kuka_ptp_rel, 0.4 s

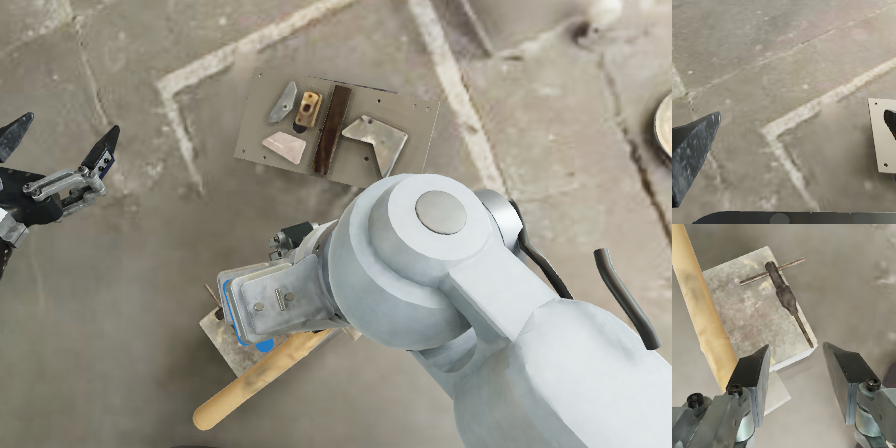R joints -52 54 -19 102 -19 -17 -63, 257 6 148, -11 55 -82, 96 28 6, 36. L joints 92 -70 -25 -115 -18 27 -4, 415 202 212, 79 -14 -59, -16 -99 2, 101. Camera 308 -201 728, 1 25 -97, 1 -97 -25

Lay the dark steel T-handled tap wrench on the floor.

R: PTP_REL {A1 6.80, A2 5.32, A3 -5.73, A4 -5.09, A5 -3.18, A6 2.60, A7 -6.48}
R: GRIP(36.1)
